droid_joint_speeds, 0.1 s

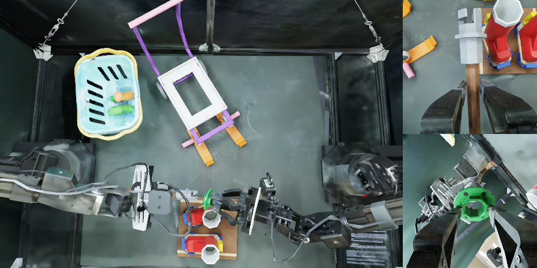R joints 27 0 44 65 -48 87, -72 -18 200, 27 93 -26, -67 -2 -74, 32. L joints -14 -15 41 17 29 -27, -59 108 171, 0 -60 -80, -100 0 0, 12. Camera 3 7 866, 15 2 -99, 1 -100 -1

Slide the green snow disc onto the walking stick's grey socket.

[0.00, -0.01, 0.01, 0.00, 0.01, 0.00, 1.00, 0.00, 0.00, 0.00, 0.00, 0.00, 0.00, 1.00]
